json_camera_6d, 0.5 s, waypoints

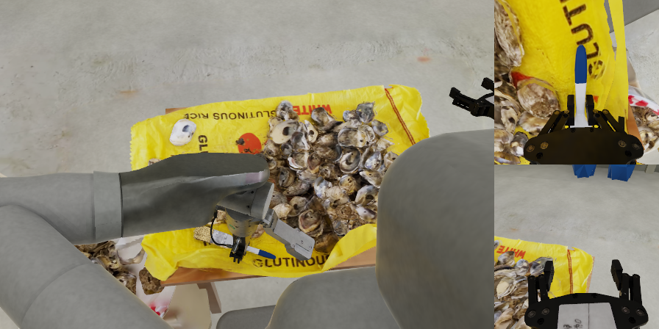R 455 -151 731, -31 -63 71, 94 -29 15, 70. L -7 176 776, 0 52 86, -33 81 -49, 14. Camera 782, 0 -52 -86
{"right": {"position": [0.455, -0.151, 0.731], "rotation": [-0.109, -0.720, -0.685, 0.945, -0.290, 0.154], "gripper": 0.070}, "left": {"position": [-0.007, 0.176, 0.776], "rotation": [0.943, 0.283, -0.173, -0.332, 0.808, -0.487], "gripper": 0.014}}

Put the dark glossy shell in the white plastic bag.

{"right": {"position": [0.455, -0.151, 0.731], "rotation": [-0.109, -0.720, -0.685, 0.945, -0.290, 0.154], "gripper": 0.070}, "left": {"position": [-0.007, 0.170, 0.769], "rotation": [0.944, 0.283, -0.172, -0.331, 0.809, -0.486], "gripper": 0.020}}
